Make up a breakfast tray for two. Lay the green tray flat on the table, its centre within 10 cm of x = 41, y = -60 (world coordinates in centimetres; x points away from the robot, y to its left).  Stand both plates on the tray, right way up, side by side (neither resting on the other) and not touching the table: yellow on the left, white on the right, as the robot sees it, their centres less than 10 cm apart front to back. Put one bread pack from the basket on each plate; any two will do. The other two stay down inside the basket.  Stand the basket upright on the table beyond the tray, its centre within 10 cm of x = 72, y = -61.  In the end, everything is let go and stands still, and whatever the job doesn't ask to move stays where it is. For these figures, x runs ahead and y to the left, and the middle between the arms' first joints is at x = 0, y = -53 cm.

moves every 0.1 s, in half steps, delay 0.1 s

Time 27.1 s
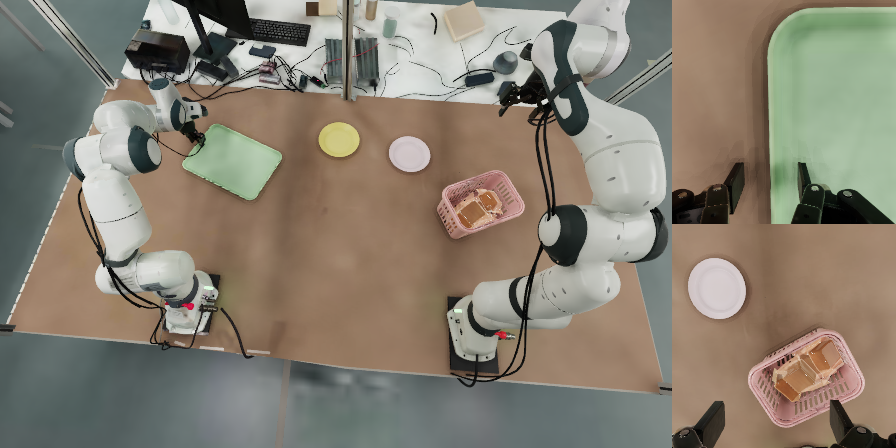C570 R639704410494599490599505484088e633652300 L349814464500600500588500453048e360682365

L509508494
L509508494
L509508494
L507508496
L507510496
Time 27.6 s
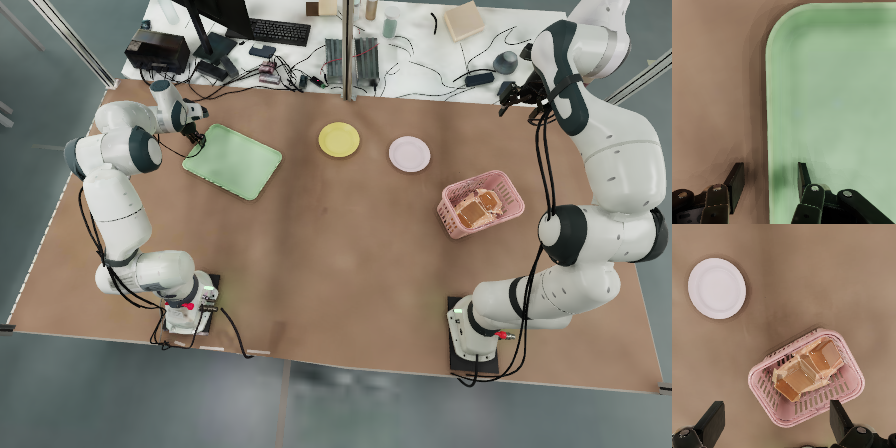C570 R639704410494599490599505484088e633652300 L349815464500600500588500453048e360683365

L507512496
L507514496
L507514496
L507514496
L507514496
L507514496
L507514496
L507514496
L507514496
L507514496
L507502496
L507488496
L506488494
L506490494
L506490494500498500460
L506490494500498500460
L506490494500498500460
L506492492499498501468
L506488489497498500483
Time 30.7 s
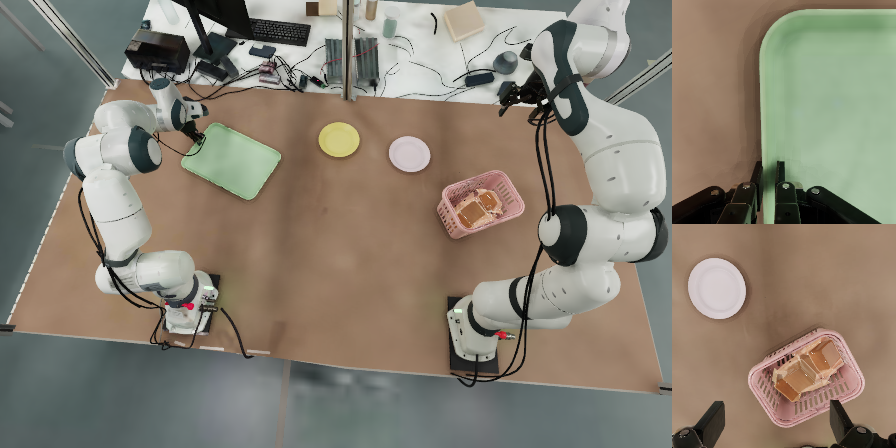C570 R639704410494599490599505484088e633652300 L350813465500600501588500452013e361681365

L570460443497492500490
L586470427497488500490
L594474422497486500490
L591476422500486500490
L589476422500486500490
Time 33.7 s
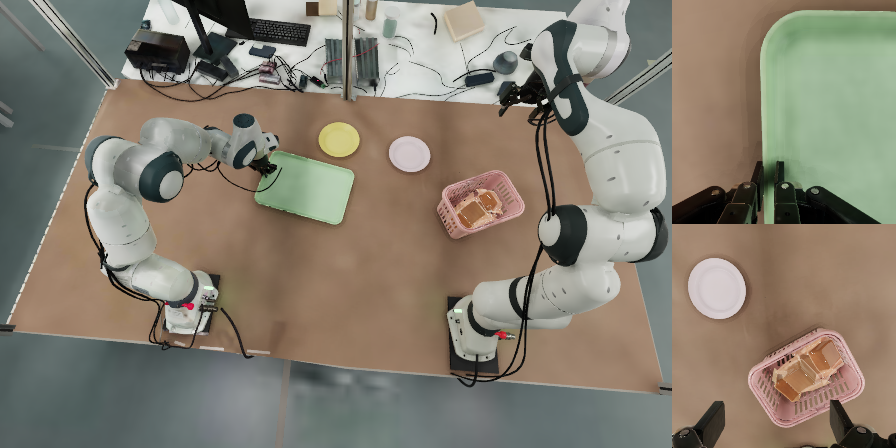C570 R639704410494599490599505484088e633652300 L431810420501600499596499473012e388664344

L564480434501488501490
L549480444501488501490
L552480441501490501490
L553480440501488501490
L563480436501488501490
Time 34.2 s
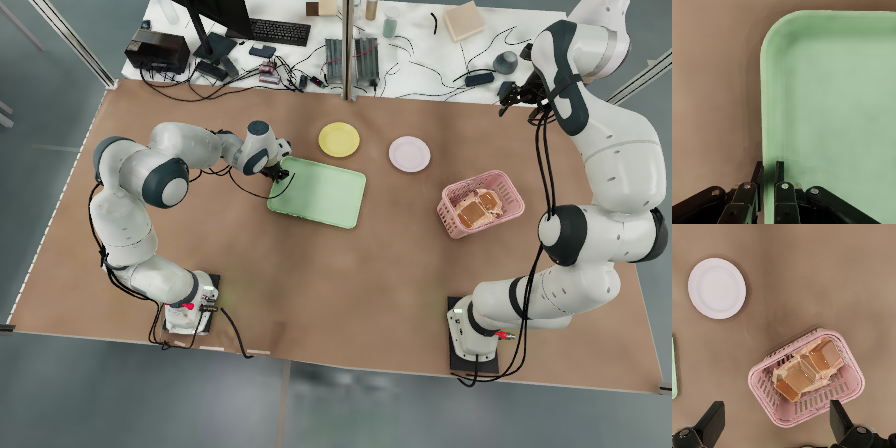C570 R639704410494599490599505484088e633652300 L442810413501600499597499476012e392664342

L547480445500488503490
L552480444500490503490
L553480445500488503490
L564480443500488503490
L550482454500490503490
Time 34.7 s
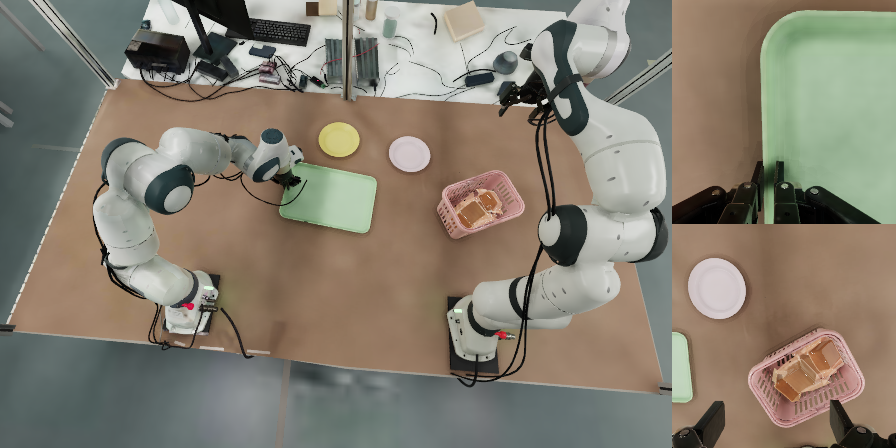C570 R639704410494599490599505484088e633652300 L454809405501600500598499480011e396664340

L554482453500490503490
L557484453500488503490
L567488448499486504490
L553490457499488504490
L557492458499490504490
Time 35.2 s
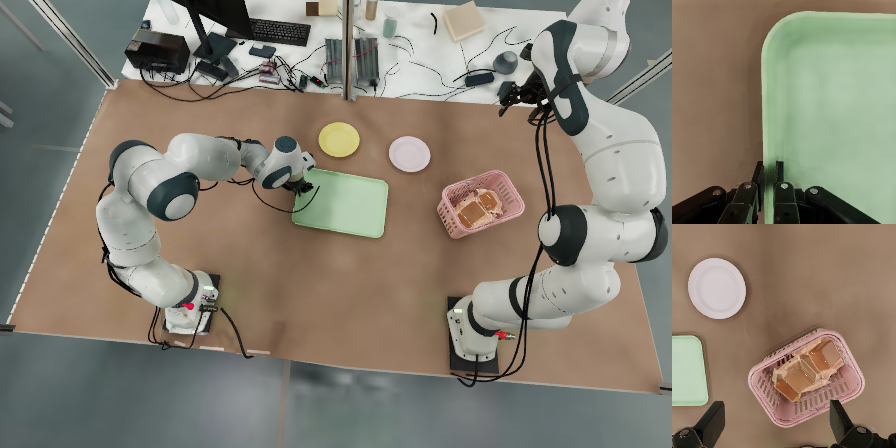C570 R639704410494599490599505484088e633652300 L468808396502600500599498485011e400664337

L554496461499490504490
L553498462499490504490
L547498465499490504490
L540498469499490504490
L523498478499492504490
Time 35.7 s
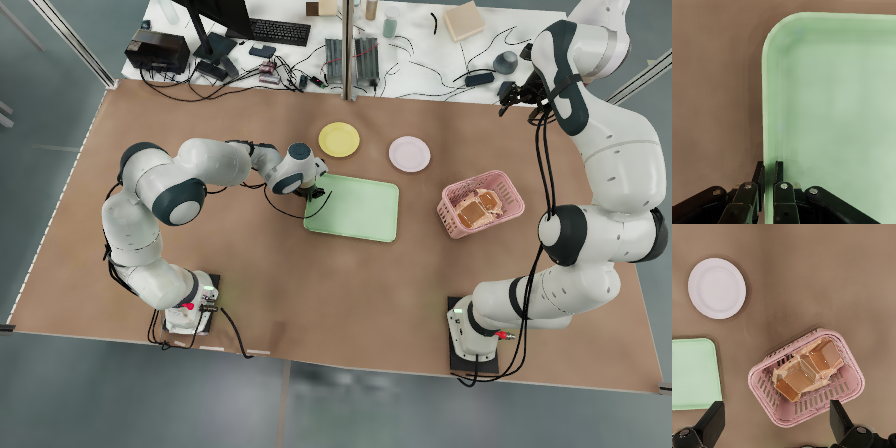C570 R639704410494599490599505484088e633652300 L477808391502600500599498487010e404665336

L516502482500492506490
L510506485499492507490
L510508485497492506490
L509508486499492504490
L504512487499492504490
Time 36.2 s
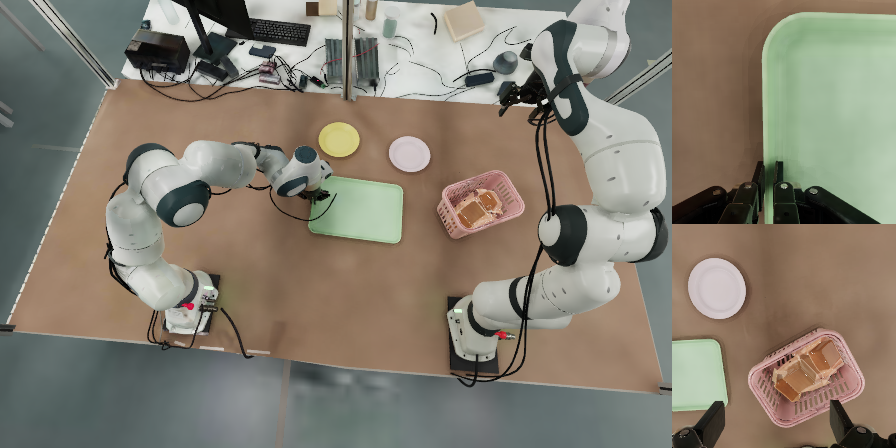C570 R639704410494599490599505484088e633652300 L482809388502600501599498488010e406667336

L500514489499494504490
L499518490499494504490
L497516491499494504490
L497512491499494504490
L497508494499494504490
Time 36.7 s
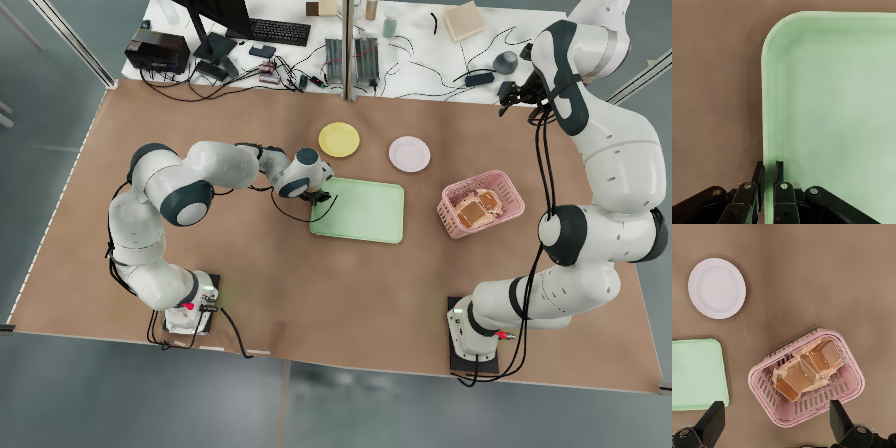C570 R639704410494599490599505484088e633652300 L482811388502600500599498489011e407668337

L497504494501494504490
L497500494501494504490
L497500494500494503490
L497498494500494503490
L497498494500494503490
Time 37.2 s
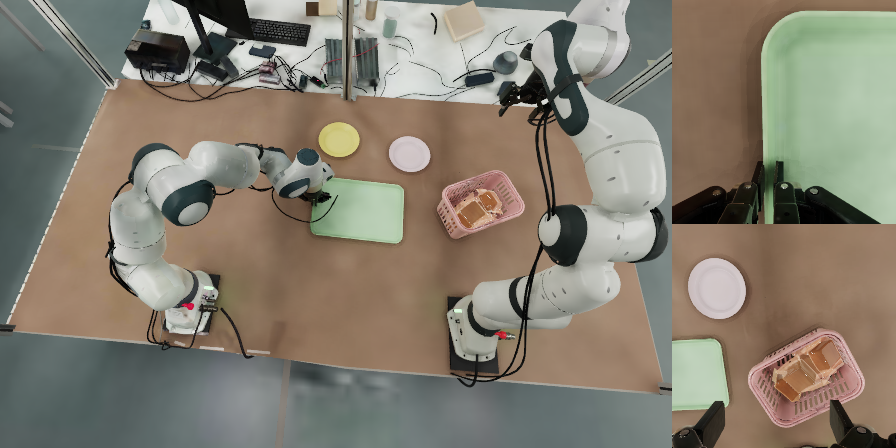C570 R639704410494599490599505484088e633652300 L482812388501600500599499489011e408668337

L497498494500494503490
L497498494500494503490
L497498494500494503490
L497498494500494503490
L496498496
L494498497
L494498500
L494498500
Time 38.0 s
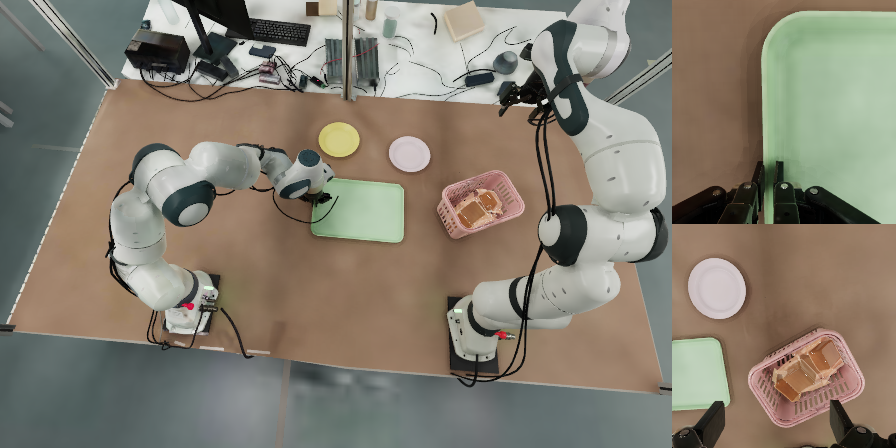C570 R639704410494599490599505484088e633652300 L482812387501600500600499491011e408668337

L493498501
L493498501
L493498501
L493498501
L493498501
L493498501
L494498500
L496498501
L496498501
L497498500
L497498500500500500530
L497498500500500500530
L497498500500500500530
L500496500500502500519
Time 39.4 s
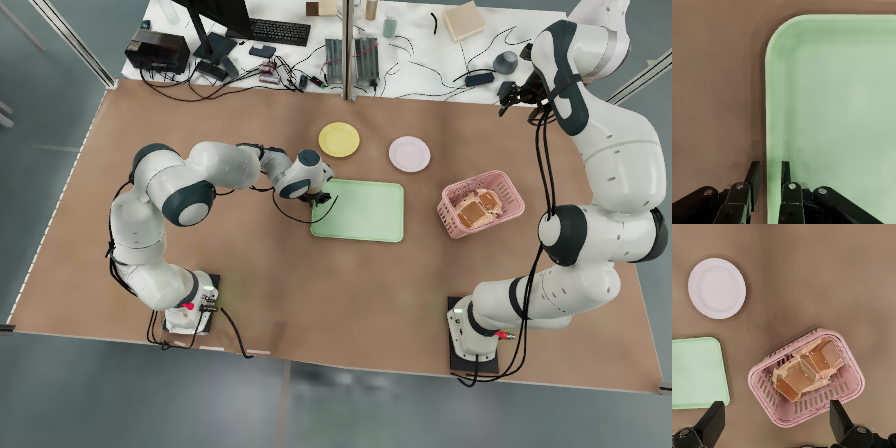C570 R639704410494599490599505484088e633652300 L481812387499600499600501492033e408668337

L504496499501502499507
L506496500
L506496500
L507496499
L507496499
L507496499
L507496499
L507496499
L508456503504506499500
L510418507506508500500
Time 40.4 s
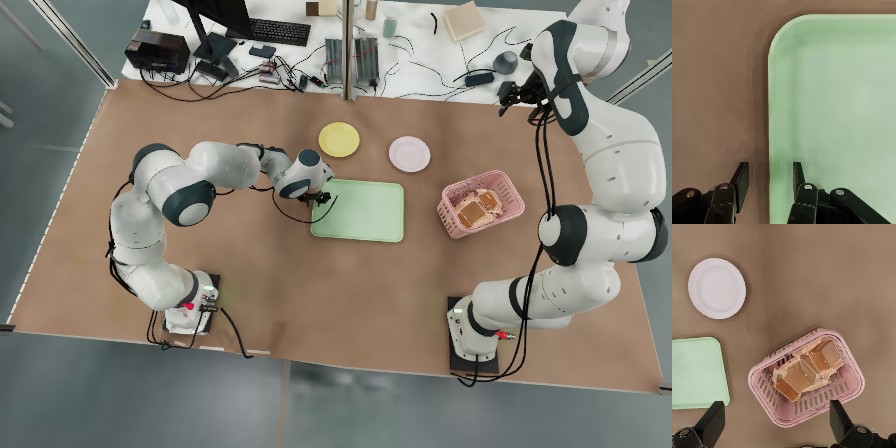C570 R639704410494599490599505484088e633652300 L481812387499600500600501492040e408668336

L518410524514522503500
L522416537520532506500
L531440546525542509500
L533464551525546512500
L538482556524548516500
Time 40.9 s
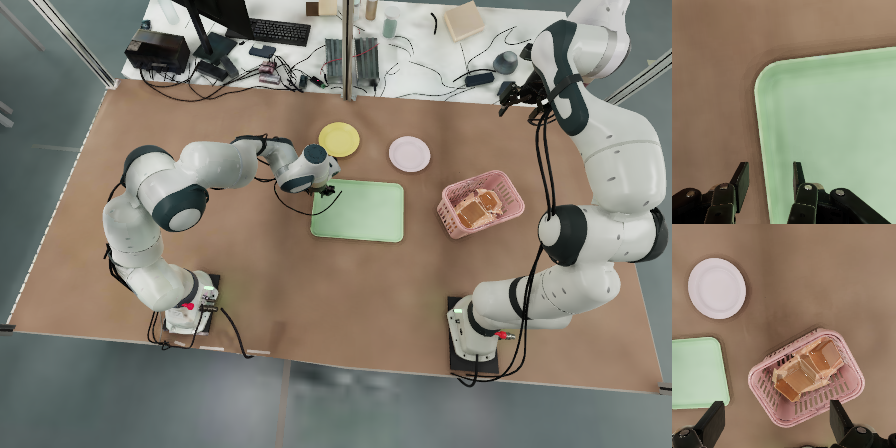C570 R639704410494599490599505484088e633652300 L486799393497599512597505478040e406665332

L540490561522548517500
L544496566524548519500
L547502568522548520500
L549506570522546523500
L549508570521546524500
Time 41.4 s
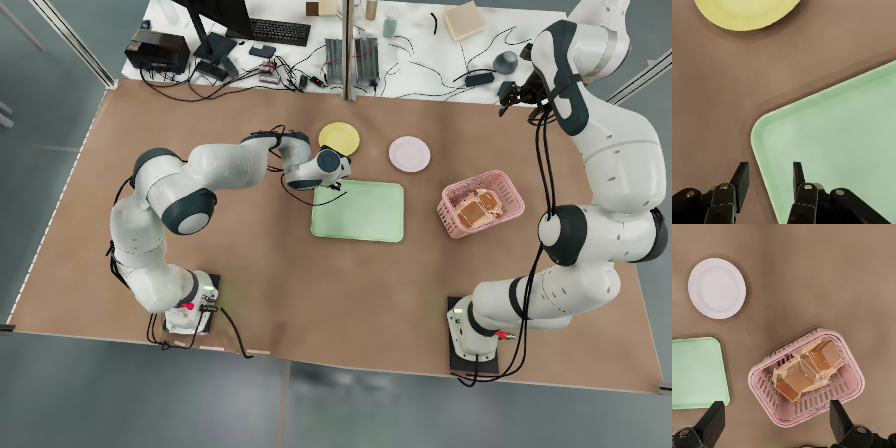C570 R639704410494599490599505484088e633652300 L492794404493595531587521455040e411668332

L550508571521546527500
L550510571522546529500
L550510571522544531500
L550512571522544531500
L551516573521542533500
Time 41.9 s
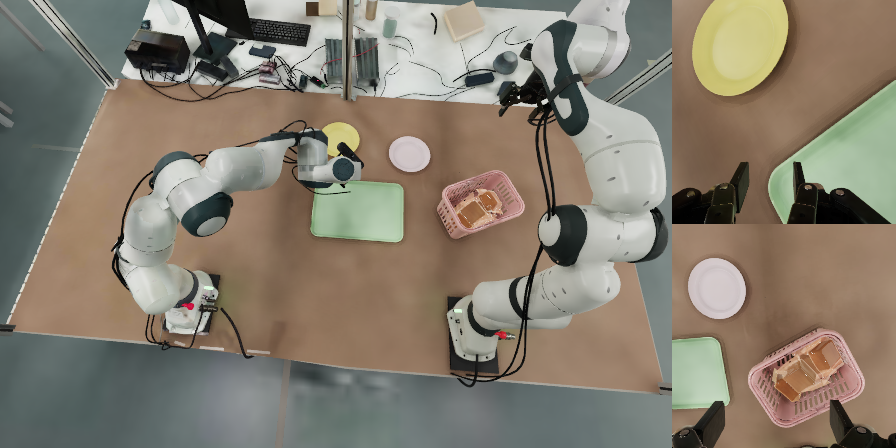C570 R639704410494599490599505484088e633652300 L500793417489586550565545439040e419676334

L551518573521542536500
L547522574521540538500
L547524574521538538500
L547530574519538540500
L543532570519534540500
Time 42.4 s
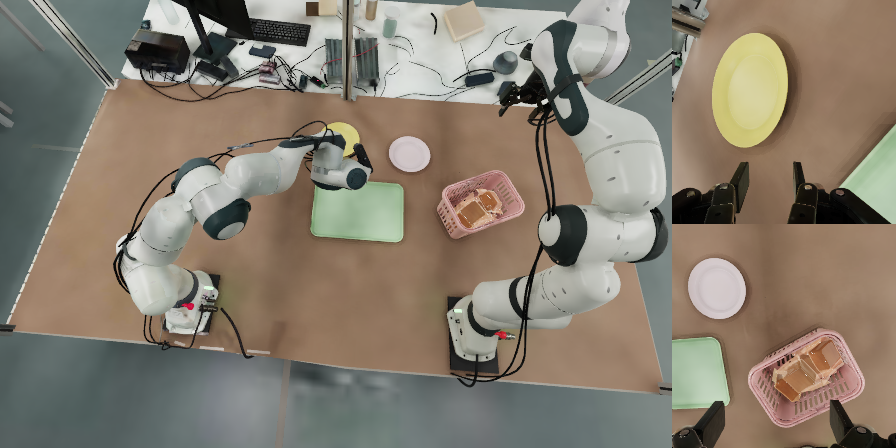C570 R639704410494599490599505484088e633652300 L507793429485575564542564435040e426684335

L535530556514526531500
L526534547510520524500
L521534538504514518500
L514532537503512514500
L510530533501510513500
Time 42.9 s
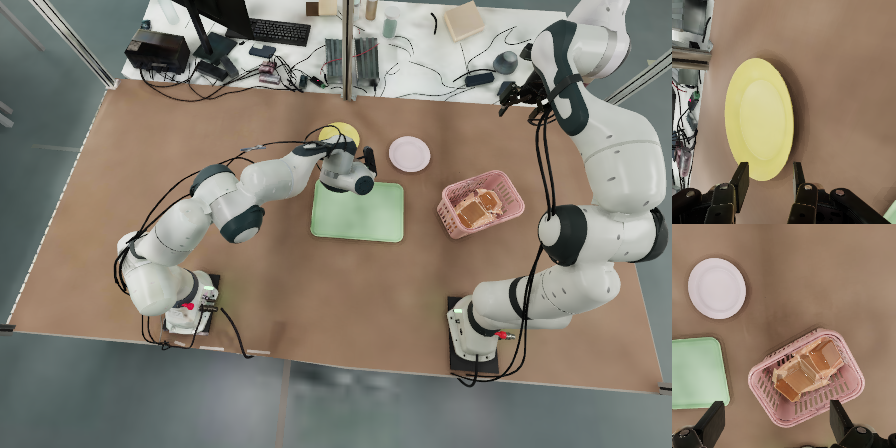C570 R639704410494599490599505484088e633652300 L512797437483567573524574437040e432695336

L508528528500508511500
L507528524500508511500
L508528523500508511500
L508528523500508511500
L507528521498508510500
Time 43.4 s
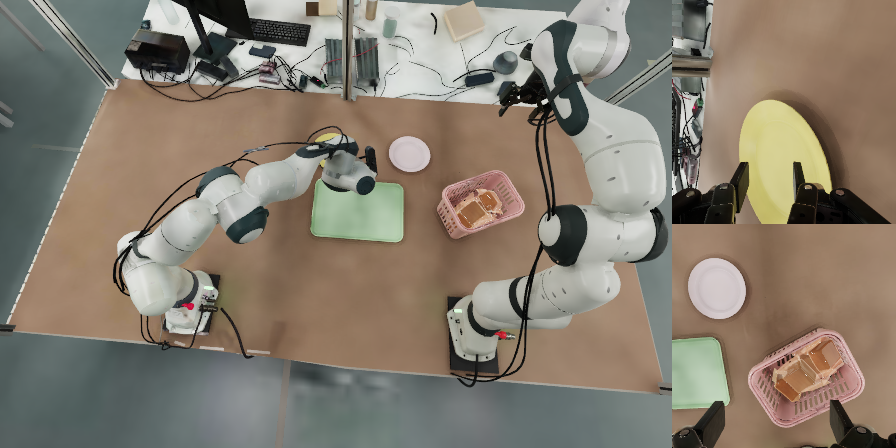C570 R639704410494599490599505484088e633652300 L513799441483565574519576438040e434700337

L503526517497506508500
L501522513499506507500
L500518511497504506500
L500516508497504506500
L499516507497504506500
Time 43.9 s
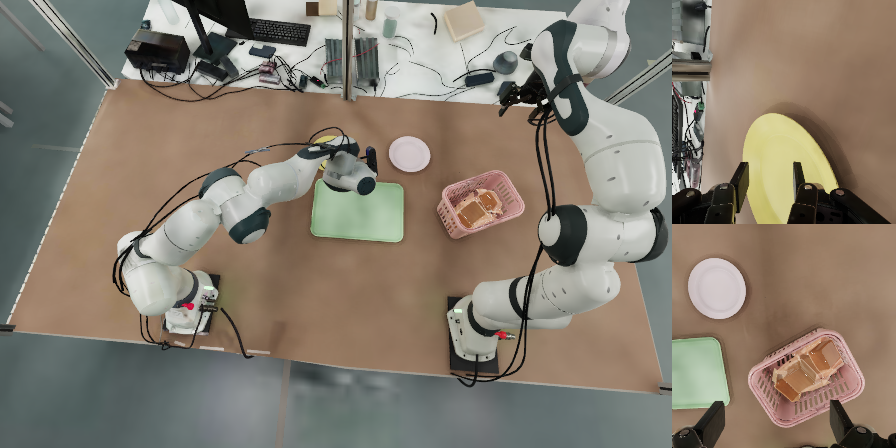C570 R639704410494599490599505484088e633652300 L514800442483564575517577439040e435702338

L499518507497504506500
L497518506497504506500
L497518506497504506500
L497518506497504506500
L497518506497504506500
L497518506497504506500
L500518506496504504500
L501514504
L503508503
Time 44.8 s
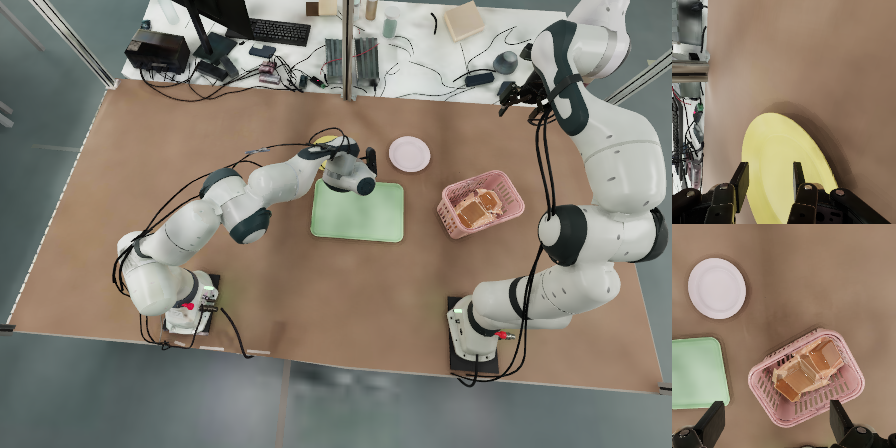C570 R639704410494599490599505484088e633652300 L513802443483563575515577438040e435703338

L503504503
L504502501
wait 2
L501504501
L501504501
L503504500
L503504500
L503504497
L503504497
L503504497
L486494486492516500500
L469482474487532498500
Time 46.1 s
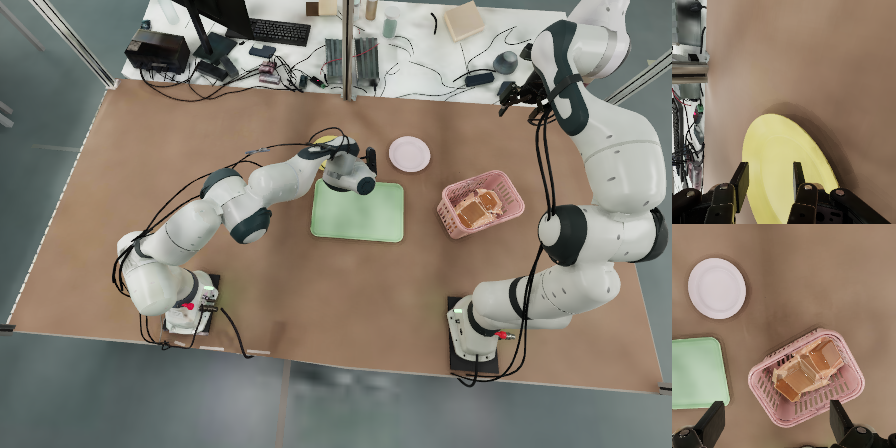C570 R639704410494599490599505484088e633652300 L514802443483563576513577438040e434702339

L444474463486544500500
L416466448484548501500
L399464434484550501500
L395466421487550501500
L394474414490548498500
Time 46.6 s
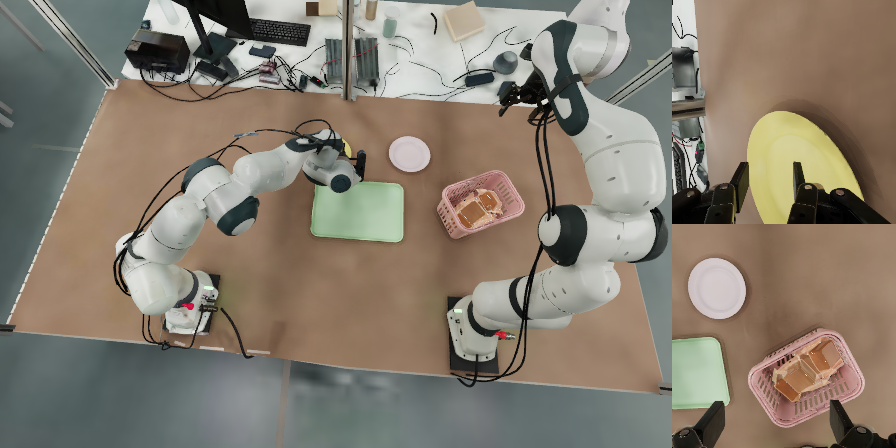C570 R639704410494599490599505484088e633652300 L508799442509567574490575434040e426689339

L396482411492546497500
L405490414496542496500
L417492424497536494500
L433492434497530494500
L454492447496518496500
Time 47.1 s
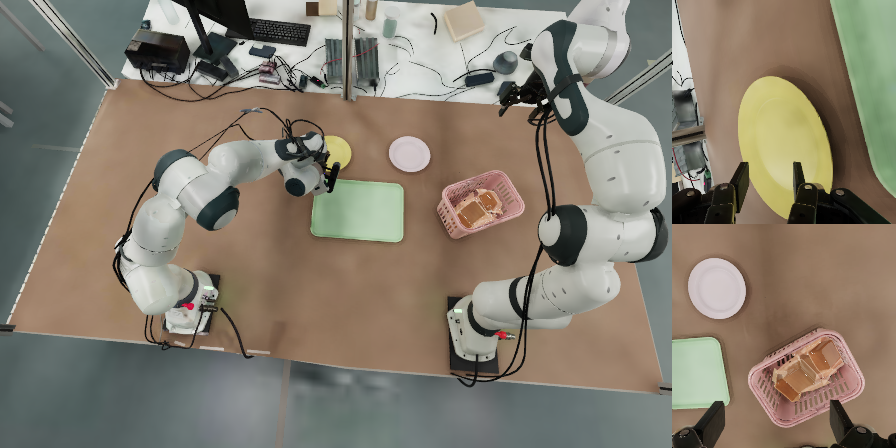C570 R639704410494599490599505484088e633652300 L494798433529566569471575441040e418677338

L467496457494512494500
L471500464497508494500
L474504467499508493500
L473504470499506493500
L475502471499506493500
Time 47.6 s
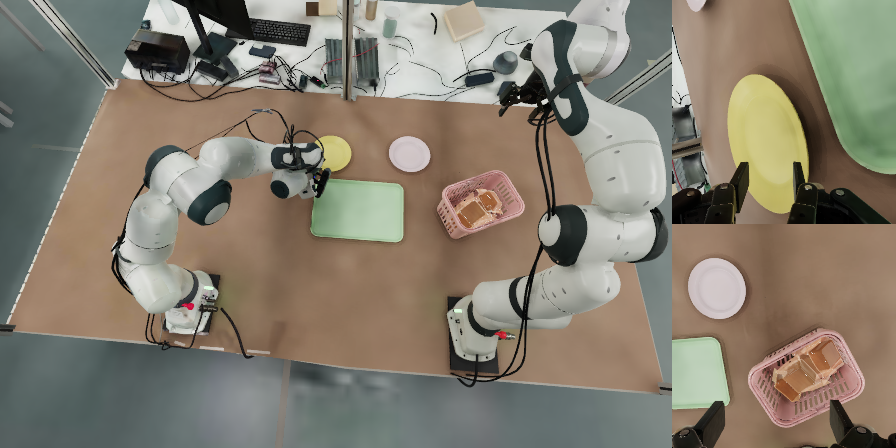C570 R639704410494599490599505484088e633652300 L489801430537566566464575445040e414675340

L476498473499506493500
L476498473499504493500
L479494473499502493500
L485490473499500493500e467476501
L488486473497500494500e470476498
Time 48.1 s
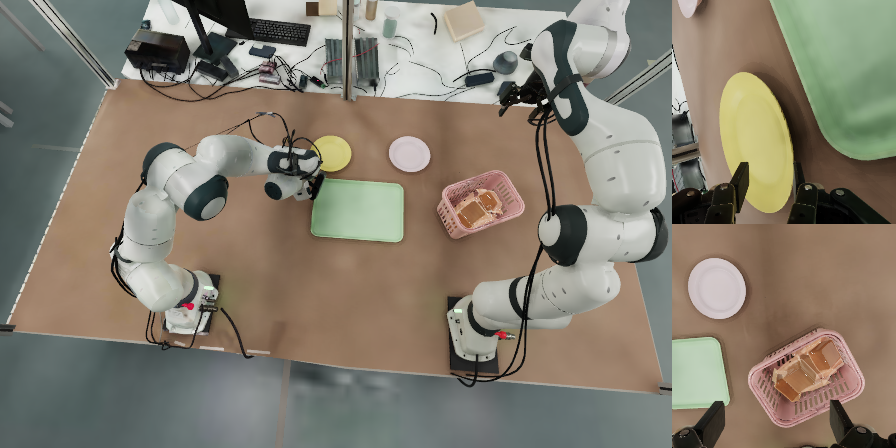C570 R639704410494599490599505484088e633652300 L487804429540565565463576447040e412675342

L489484474497498494500
L486482477
L488480479
L489480477
L489480477
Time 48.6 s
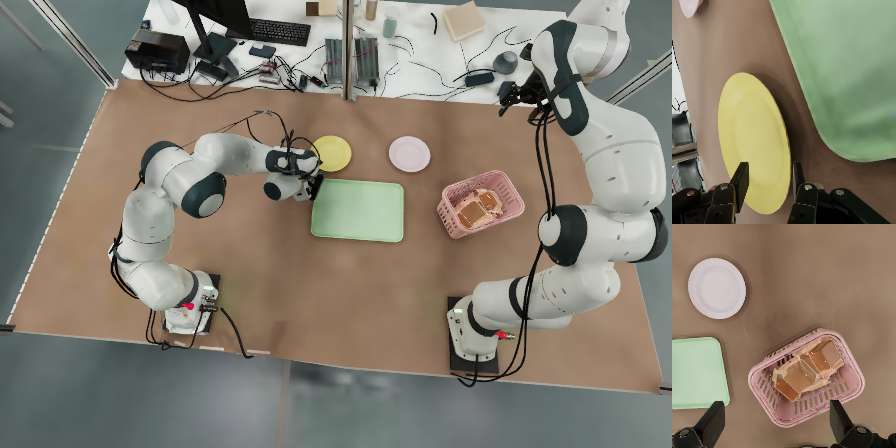C570 R639704410494599490599505484088e633652300 L487804429541565564464576446040e410675344

L489482477
L488482476
L488484479
L486488480
L487490481
L489492483
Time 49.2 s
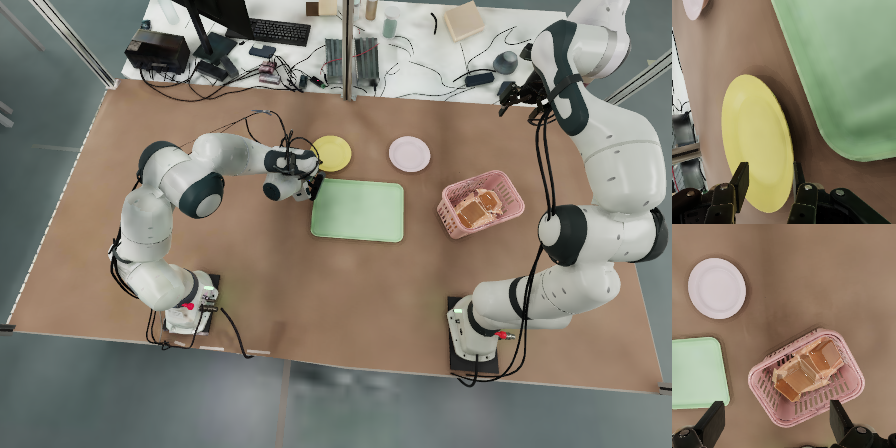C570 R639704410494599490599505484088e633652300 L487803428541564564464576446040e410674343

L489492483
L489492483
L489492483
L489492483
L489492483
L489492486
L493494490
L496496496
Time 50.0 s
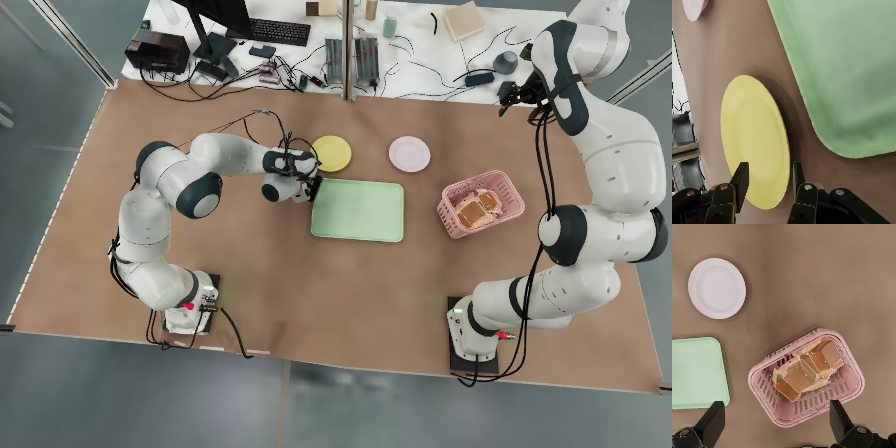C570 R639704410494599490599505484088e633652300 L486802426541565564464576446040e409673342

hold
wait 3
L503514503
L503524503
L503536506
L504548507
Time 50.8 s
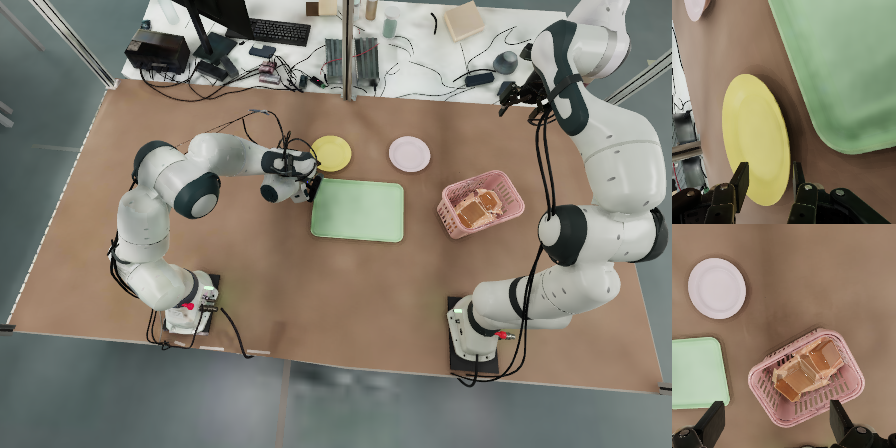C570 R639704410494599490599505484088e633652300 L485802426541564565465577447040e408673343

L510548513e504534538
L514544517e502536540
L518534524
L519528531
L524524533
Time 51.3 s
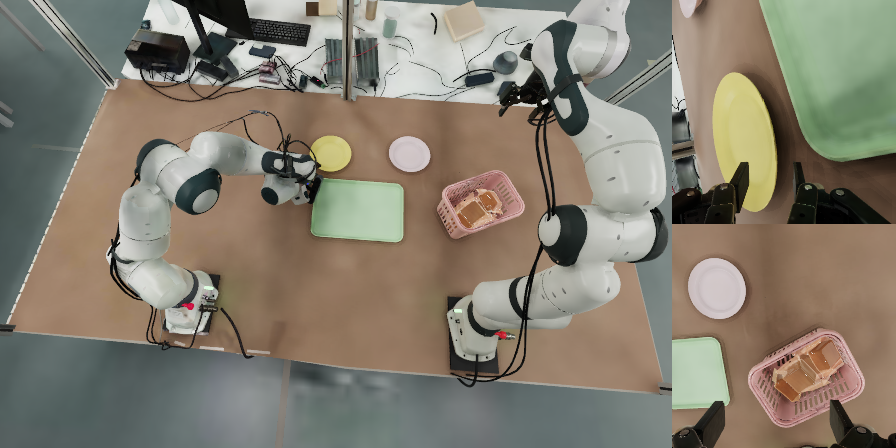C570 R639704410494599490599505484088e633652300 L485806428542564565467577446040e408675346

L527526530
L529528527e507540535
L527530527e505540537
L524530527
L519530529
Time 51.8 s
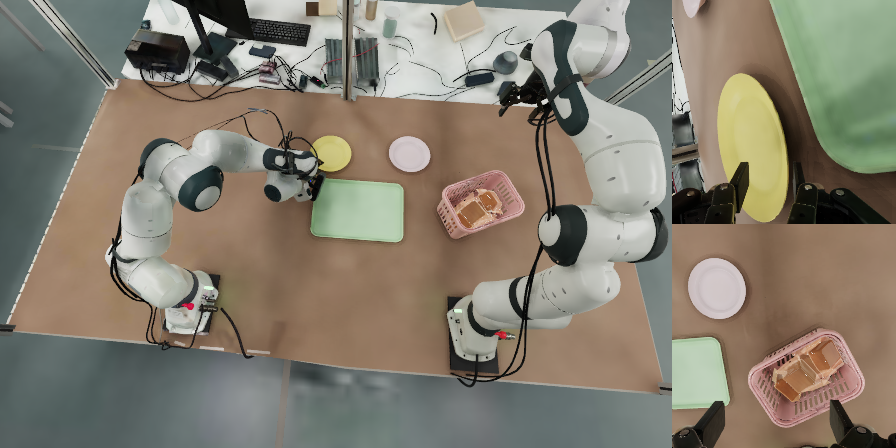C570 R639704410494599490599505484088e633652300 L489807431543562565466578448040e408678348

L518530524496500504500
L521530521496500504500
L522530520494500503500
L520530517494500503500e502536531
L517528514493500504500e500532528
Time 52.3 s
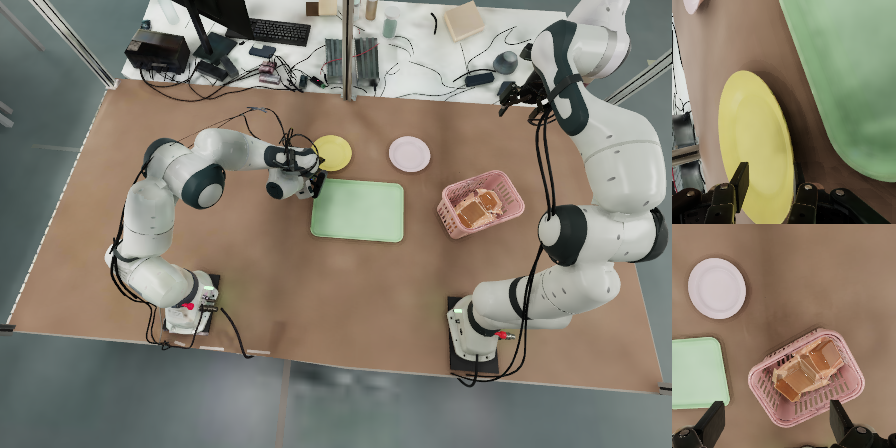C570 R639704410494599490599505484088e633652300 L490808434543562566466578448040e408680351

L511526511494500506500
L508524511494498506500
L508524509496498504500
L511524506494500503500
L511524506
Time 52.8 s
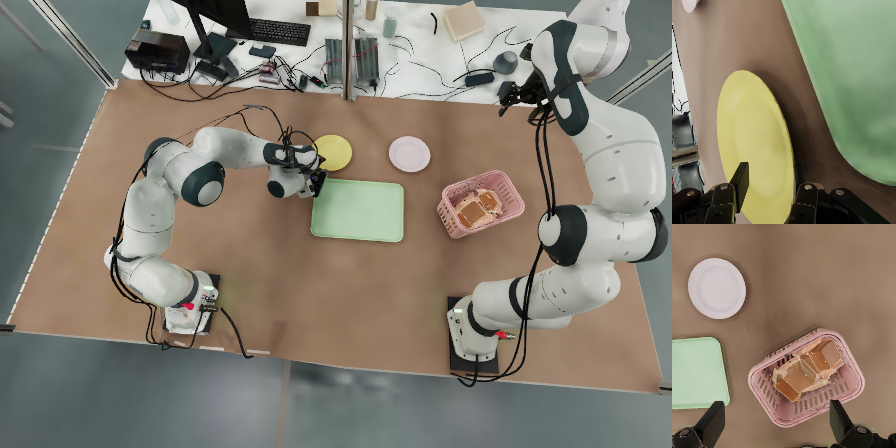C570 R639704410494599490599505484088e633652300 L490808435543562565466578448040e407681352

L511524506
L510524507
L510524507
L508522506
L506516506
L503508503
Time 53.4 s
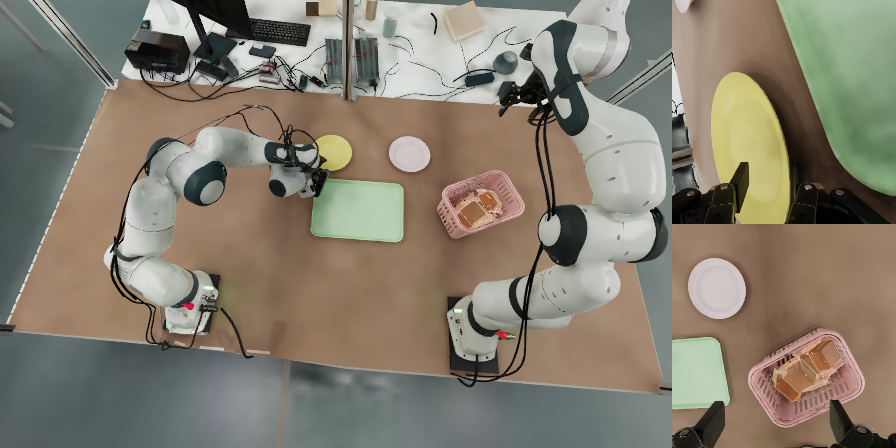C570 R639704410494599490599505484088e633652300 L492810436542564564465577447040e408683353

L500504500
L500504497
L499504496
L499504496
L499504496
L499504496
L499504496
L499504496
L499504496
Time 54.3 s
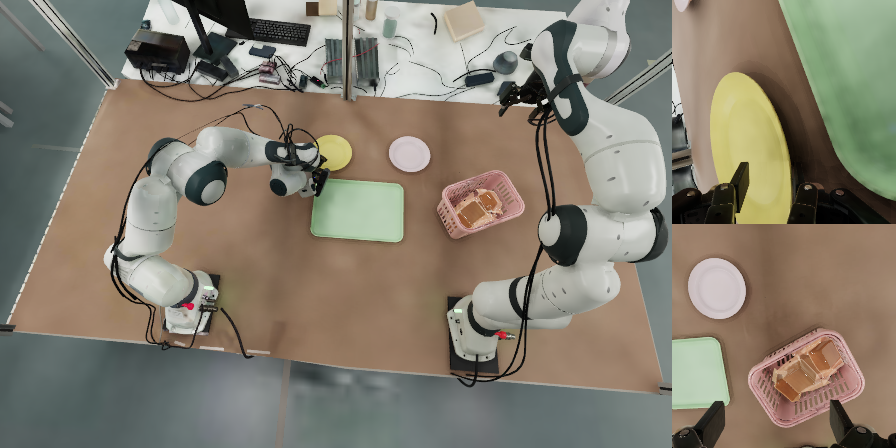C570 R639704410494599490599505484088e633652300 L492811436542564564465577446040e408684354

L499504496
L499504496
L499504496
L499504496
L499504496500500500460
L499504496500500500460
L499504499500500500461
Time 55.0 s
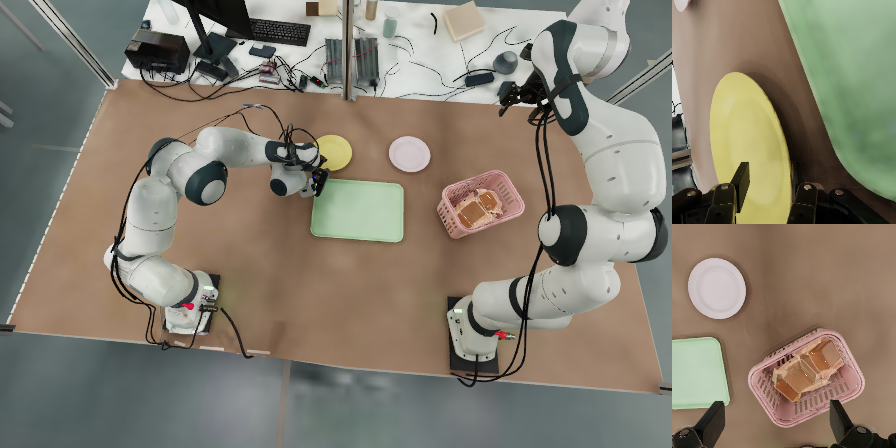C570 R639704410494599490599505484088e633652300 L492811435542565564465576446024e408684354

L500498503501498501476
L501488507503498500491
L501488507503500500495
L500488506503500500495
L500488506503500500495
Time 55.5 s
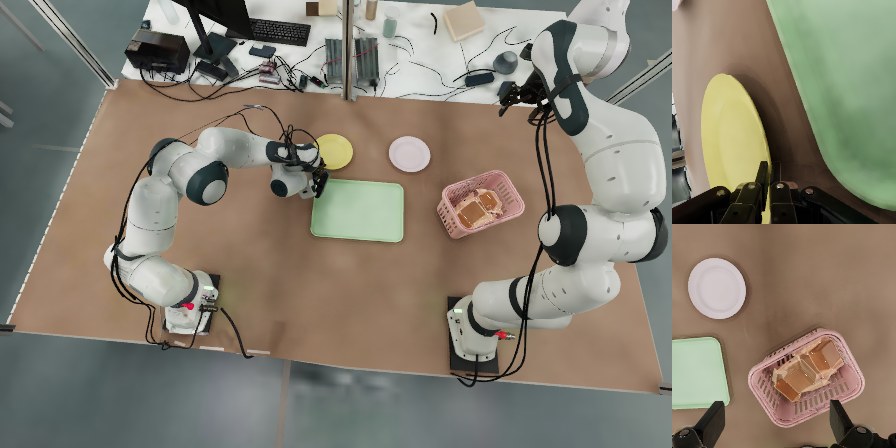C570 R639704410494599490599505484088e633652300 L492812435541565563465576445005e408684354

L500488506
L500488506
L500488506
L500488506
L499456504
L499426501
L500402460501496499495
L502388419500494500496
L500410391501490501500
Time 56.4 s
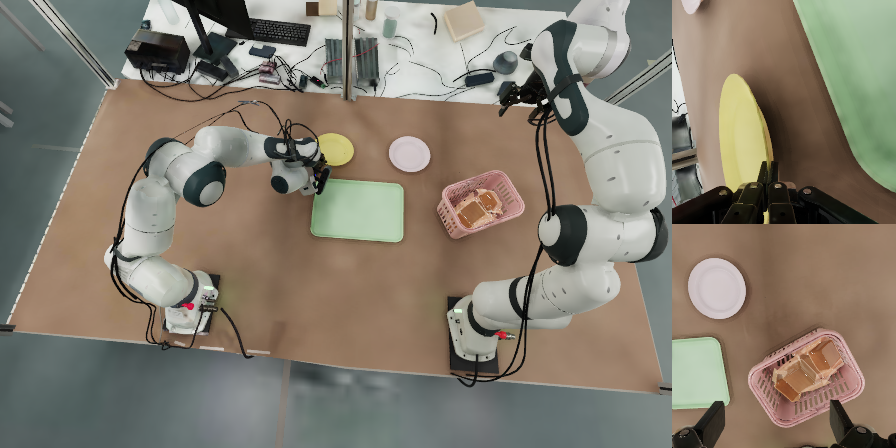C570 R639704410494599490599505484088e633652300 L494805435541565564465576445003e408681351

L496428381503488500500
L487444387504486501500e478424418
L478460418507488501498
L475470426506488503498
L477472425506486503498
